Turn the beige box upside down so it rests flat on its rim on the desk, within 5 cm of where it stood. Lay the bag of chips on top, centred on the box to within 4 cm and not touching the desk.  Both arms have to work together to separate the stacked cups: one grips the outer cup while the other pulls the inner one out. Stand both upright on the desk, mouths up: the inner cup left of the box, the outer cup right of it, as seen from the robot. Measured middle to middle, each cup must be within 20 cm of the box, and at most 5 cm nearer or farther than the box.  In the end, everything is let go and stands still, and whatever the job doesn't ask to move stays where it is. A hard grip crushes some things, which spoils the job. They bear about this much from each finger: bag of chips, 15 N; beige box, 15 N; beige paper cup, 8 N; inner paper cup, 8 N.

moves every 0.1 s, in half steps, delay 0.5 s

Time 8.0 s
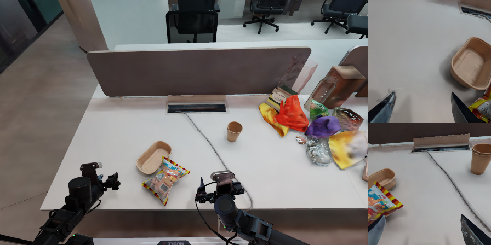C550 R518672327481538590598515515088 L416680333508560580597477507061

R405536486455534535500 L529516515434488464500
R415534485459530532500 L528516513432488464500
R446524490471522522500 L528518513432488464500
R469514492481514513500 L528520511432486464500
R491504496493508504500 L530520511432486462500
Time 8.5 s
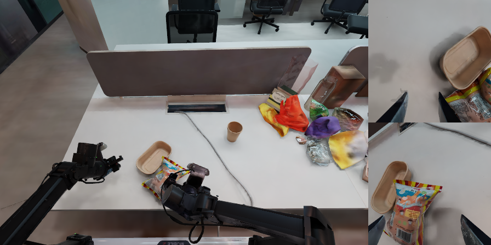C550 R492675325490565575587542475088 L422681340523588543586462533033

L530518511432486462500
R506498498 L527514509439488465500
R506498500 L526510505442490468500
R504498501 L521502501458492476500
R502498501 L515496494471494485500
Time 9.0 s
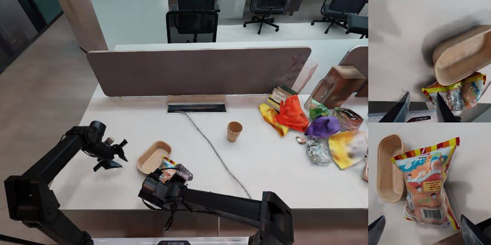C550 R476681323488579559572548450088 L428686347544590500572465560031

L508488492485496491500
L504488493492498494500
L502490493495498495500
L502492493495498495500
L502492493495498495500
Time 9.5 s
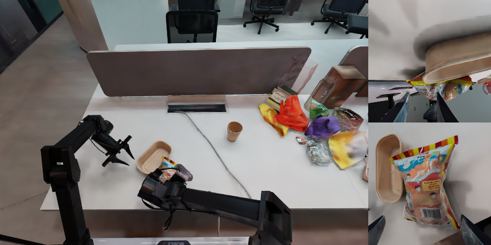C550 R476682323489580559571548449088 L432691352563572471560478577031

L503494495
L501496498
hold
hold
hold
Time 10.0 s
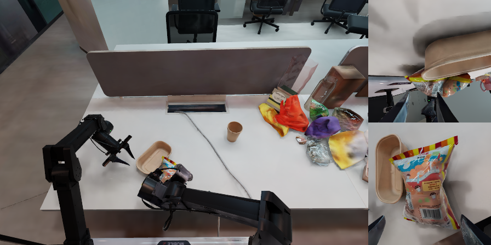C550 R477682323489580559571548449088 L433691352565570470559480578031

hold
R496520516 L518514491
R490542532 L535528482500502500500
R484556541 L544536480
R483558538 L546532486
R482550534497494503500 L539532490504500501495
R483546529497494503500 L531530492504498501495
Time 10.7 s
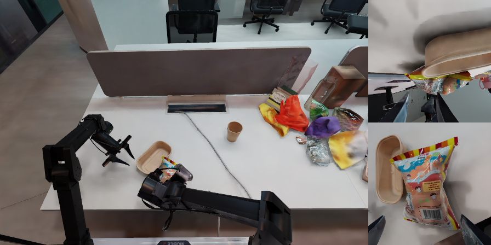C550 R476682323489580559571548449088 L433690351566568469558480579031

R485536523 L525524493504498501493
R490530515 L522518496504498501495
R492518508499496502495 L515508500502498501492
R494508502499496502495 L507502504502498499492
R495504497499496502492 L501498504502498499492
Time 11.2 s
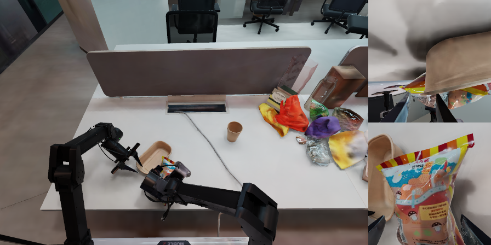C550 R475693332491580560571547448088 L442699345565568466560481578028

R495504497498498501492 L501498504502500499492
R495502497498498501492 L501498504502500501494
R495502497498498501492 L501498502502500501495
R497504497498498501492
R497502497498498501492
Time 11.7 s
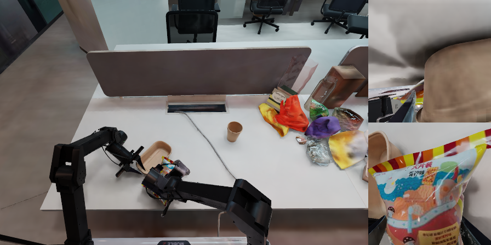C550 R474697336490580560571548448083 L446702344565569467560481578016

R498502499498498501492
R498502499500498500492
R499502498500500500492
R500500500500500500492
R500500500500500500493
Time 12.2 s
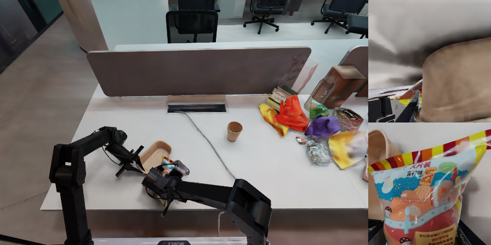C550 R474698335489580559571548448070 L446702345565569468559480578007

R500500500500500500495
R500500500500500500495
R500500500500500500506
hold
hold
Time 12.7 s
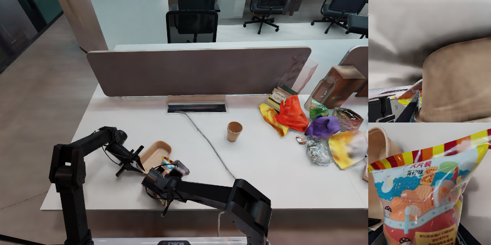C550 R473698335489580559571548449064 L446702345565569468559480578007

hold
R517476495
R536452488
R563440496500490500500 L500474500508504498500
R579444508502484499500 L500448500518508497500
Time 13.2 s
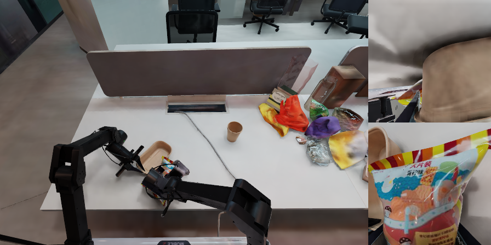C550 R473698335489580559571548449064 L446702345565569468560480578007

R593454516501476498500 L502434508530512494500
R596456520502470499500 L506438515539516490500
R594454520502466499500 L510460528551522489500
R592454521502464499500 L511476541563528487500
R594458518502462499500 L514490552573532485500
R595460514499462498500 L515494558578536483500
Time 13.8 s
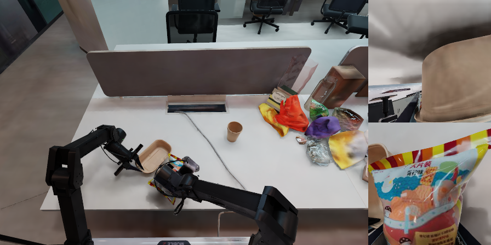C550 R485688335485581557574548453064 L445697345564571471562475575007

R555476506499474498500 L516494562580536483500
R516490498500484500500 L519488563584536482500
R495494495501492502500 L519484565584536482500
R498494499 L519482565584538482500
R500494500 L519482565586538481500
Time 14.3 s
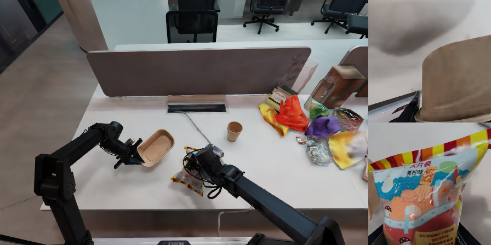C550 R509678340471580552582549471064 L447690351565575490570445546007

R501494502 L521482563586538481500
R501496502 L518482561586538481500
L518482559586540481500
L517482557587540483500
L519480557587540483500
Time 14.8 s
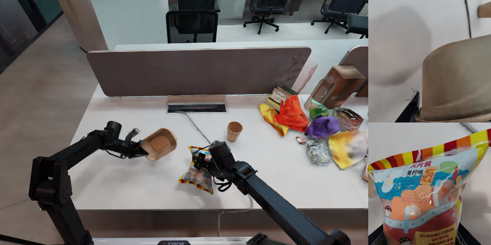C550 R514677340466581548585548478064 L449691363573567514569428488007

L518480553587540483500
L516480554587540483500
L514486544581536485500
L512494536574534484500
L510510520563528487500
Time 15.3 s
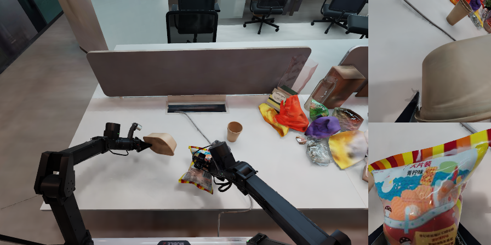C550 R514676340466581548585549478064 L452691376585546527551446433007

L505522509553524490500
L502526501539518492500
L502526499531516494500
L499518498521510494500
L499514498515508496500
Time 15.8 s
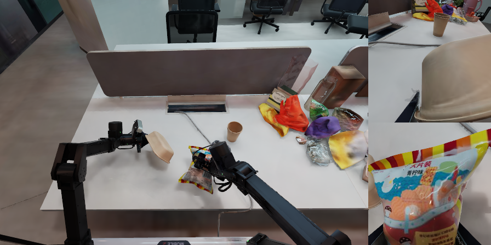C550 R514676340466581548585549478064 L455693386595522524527488404007

L499504498511506495500
L499498496507506496500
L499492498507506496500
L499494496505504497500
L499494496505504497500
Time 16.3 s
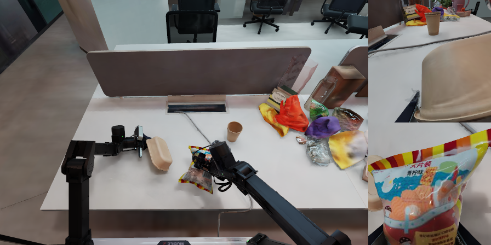C550 R514676340466581548585549478064 L456701387597515519519507402007

L499494496505504497500
L499494496
L499498498
hold
hold
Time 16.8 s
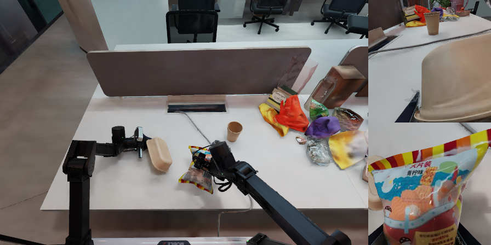C550 R514676340466581548585549478064 L456701387597514519518509402007

hold
hold
L500500500500500500539
L500500500500500500539
L500500500500500500527
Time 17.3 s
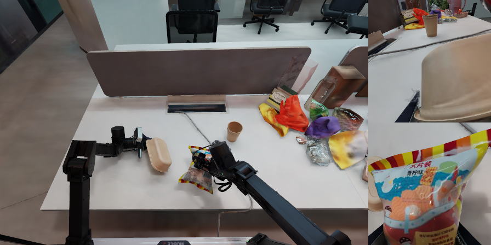C550 R514676340466581548585549478064 L456701387598512518516511402007

L500500500500500500509
hold
hold
hold
L486508495489490507513
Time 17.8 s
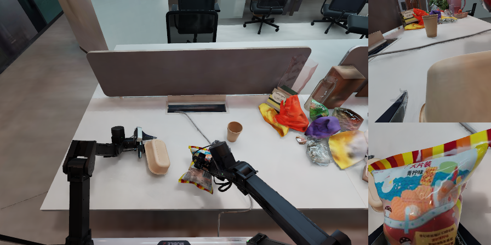C550 R514676340466581548585549478064 L456701387598512518516511402040

L471516493481480513513
L461522492477474521521
L457522495479476522514
L458524490482484527519
L457528487485490531513
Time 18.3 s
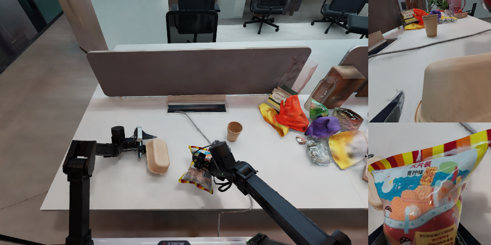C550 R514676340466581548585549478064 L455701386598512518517510402047

R473500515500490500500 L454522483491494527514
R449498532500482500500 L452518482494498522508
R434500540500476500500 L445510481498500515505
R431502537500474500500 L442504478498500509500
R431502537500474500500 L445482471
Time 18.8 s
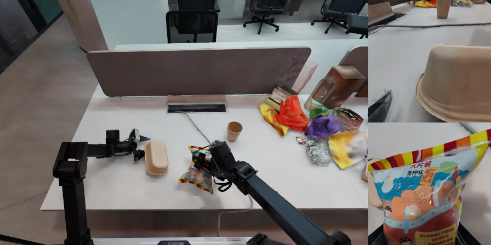C550 R514676340466581548585549478064 L447706384591531528531497405076

R432502539500474500500 L449462464502500499500
R432500539500474500500 L457436454503498497500
R433502536500474500500 L459422447503496495500
R434504532498474499500 L460414444503496495500
R434506530497474497500 L460414444502496493500
